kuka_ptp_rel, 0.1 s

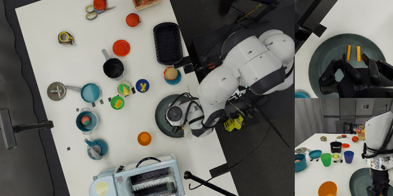R joints -10 27 23 -141 11 159 52, 409 153 27, -18 21 -96, 77 64 0, 62. Camera 586 53 1369, -3 -8 -100, -95 32 0

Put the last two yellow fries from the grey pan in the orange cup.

PTP_REL {A1 0.04, A2 -0.10, A3 -0.07, A4 -0.04, A5 0.12, A6 -0.04, A7 -0.11}
GRIP(61.7)
